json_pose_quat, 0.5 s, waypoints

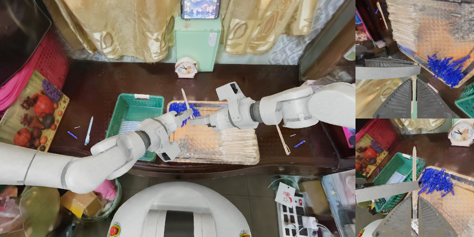R 534 -35 138, 22 65 -73, 57 -69 -45, 13. L 561 -15 157, 68 -51 -52, 1 72 -69, 10. Camera 241 -4 722, 46 5 -89, 6 -100 -2
{"right": {"position": [0.534, -0.035, 0.138], "rotation": [0.306, -0.896, -0.245, -0.207], "gripper": 0.013}, "left": {"position": [0.561, -0.015, 0.157], "rotation": [0.342, -0.132, 0.863, -0.349], "gripper": 0.010}}

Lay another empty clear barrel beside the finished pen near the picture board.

{"right": {"position": [0.534, -0.034, 0.139], "rotation": [0.307, -0.896, -0.246, -0.207], "gripper": 0.025}, "left": {"position": [0.560, -0.017, 0.158], "rotation": [0.341, -0.131, 0.862, -0.350], "gripper": 0.006}}
